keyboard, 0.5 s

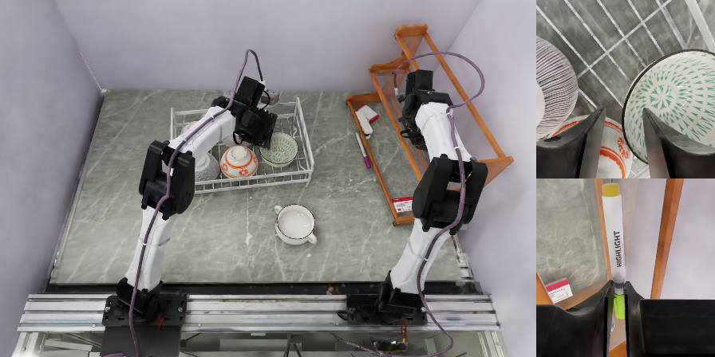R 483 796 603, 51 81 29, 82 -56 13, 12. L 16 870 653, 42 82 39, 84 -20 -50, 40. Camera 967, 3 85 52, 100 -4 0

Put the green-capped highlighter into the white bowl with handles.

R> a3 r23 s1 i3 e1 l10 x6 L> a3 r38 s3
